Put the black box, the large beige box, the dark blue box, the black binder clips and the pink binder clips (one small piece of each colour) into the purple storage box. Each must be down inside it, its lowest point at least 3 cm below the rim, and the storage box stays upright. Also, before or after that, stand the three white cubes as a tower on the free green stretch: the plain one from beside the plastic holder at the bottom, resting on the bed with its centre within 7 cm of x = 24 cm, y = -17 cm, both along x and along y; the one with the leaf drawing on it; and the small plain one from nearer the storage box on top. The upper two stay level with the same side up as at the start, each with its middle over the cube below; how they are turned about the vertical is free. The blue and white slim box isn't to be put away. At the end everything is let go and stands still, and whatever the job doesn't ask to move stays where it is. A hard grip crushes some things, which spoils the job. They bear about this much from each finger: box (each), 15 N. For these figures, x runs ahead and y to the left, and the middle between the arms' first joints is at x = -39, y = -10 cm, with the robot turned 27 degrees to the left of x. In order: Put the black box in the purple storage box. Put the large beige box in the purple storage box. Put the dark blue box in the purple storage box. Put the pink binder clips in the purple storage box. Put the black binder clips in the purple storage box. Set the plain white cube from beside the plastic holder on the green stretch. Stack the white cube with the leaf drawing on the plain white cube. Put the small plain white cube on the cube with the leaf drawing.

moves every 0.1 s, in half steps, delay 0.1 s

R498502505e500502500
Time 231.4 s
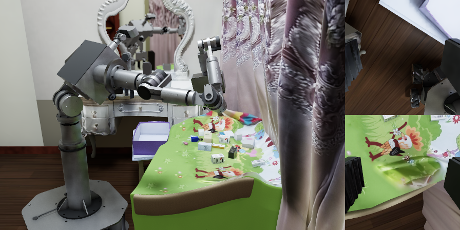C521 R551620592525595518595480476072e547597531 L417669793499600500561500421072e380651784

R498500523507496501500e501502502 L505500497
R495504543513490503500e501508502 L504500495
R491506563518488504500e500510504
R488508573522488507500e499514503
R487508576524490508500e496518502
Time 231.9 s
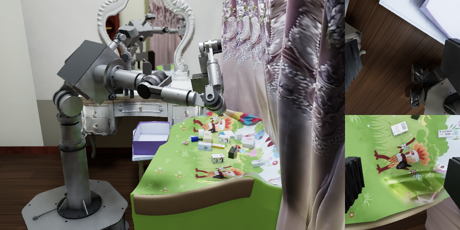C521 R549623605518593532598487483072e547600531 L417669793499600500561500421072e380651784

R489504580526492507500e492518497
R492500576528494506500e486516489
R498498571529496508500e481516480
R507502557524500508500e479512477
R516496548524504503500e479508477
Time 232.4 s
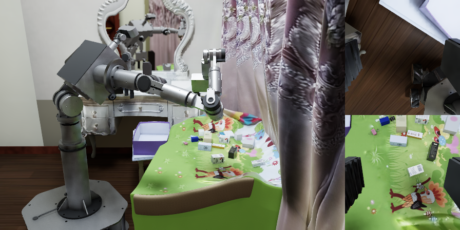C521 R547622626510582557599498485072e543605529 L417669793499600500561500421072e380651784

R520490539522506500500e478506475
R524490526518506500500e481500476
R523492520513506500500e483496480
R520492512510506497500e488494486
R513494507505502497500e494496492
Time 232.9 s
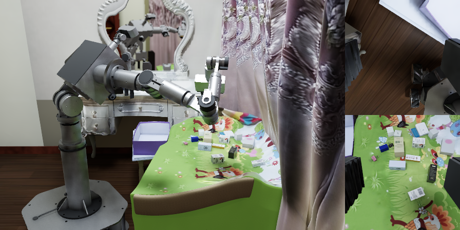C521 R553620633513571569598501480072e539606523 L417669793499600500561500421072e380651784

R505496502e499496498
R504494503
R504496503
R501496502
R501494502
R503494501
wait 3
R504500503e503496501
R514506511499502503500e506486504
